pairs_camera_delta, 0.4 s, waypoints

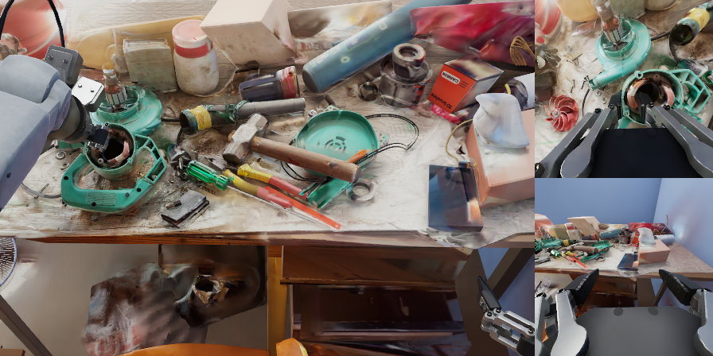R 323 126 658, -6 -55 83, 100 -6 3, 100. L -303 -59 903, -5 16 99, 96 28 1, 22. Camera 724, 0 -64 -77

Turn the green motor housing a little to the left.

L: position x=-13 y=+0 z=-11 rotation rx=+0.7 ry=-9.5 rz=-11.8 grip=-22
